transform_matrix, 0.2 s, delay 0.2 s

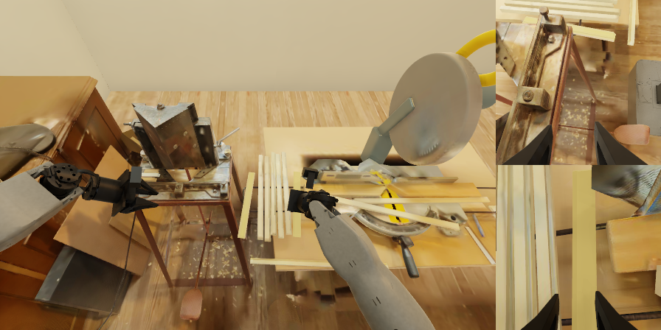R 543 -106 97, 53 7 -84, -10 -99 -14, 30. L 473 316 226, 16 -71 -69, -98 -16 -6, 35. Base. Head 0 56. Camera 163 63 823, 58 0 -81, 1 -100 1
right matrix: 0.841 -0.098 0.533 0.543 -0.158 -0.985 0.067 -0.106 0.518 -0.140 -0.844 0.097; gripper: 0.030
left matrix: 0.066 -0.985 0.162 0.473 -0.687 -0.162 -0.709 0.316 0.724 -0.065 -0.687 0.226; gripper: 0.035
base: 0.000 0.000 0.000
head: 0.000 0.974

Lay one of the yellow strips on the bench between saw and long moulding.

right matrix: 0.837 -0.097 0.538 0.545 -0.155 -0.986 0.065 -0.108 0.525 -0.138 -0.840 0.098; gripper: 0.032
left matrix: 0.265 -0.904 0.334 0.460 -0.657 -0.423 -0.624 0.243 0.706 -0.054 -0.706 0.225; gripper: 0.036
base: 0.000 0.000 -0.001
